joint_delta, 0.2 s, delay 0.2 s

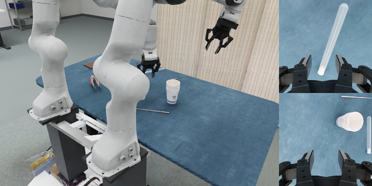R joints -11 18 1 -91 11 95 95, 593 -298 310, -19 24 -95, -44 85 30, 40. L joints -2 10 -30 -137 32 146 28, 445 -4 122, 18 14 -97, -76 65 -5, 40. Camera -465 -772 664, 64 59 -48, 68 -74 0

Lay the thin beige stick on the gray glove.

R500498500496501502499501 L472437453512346410348501
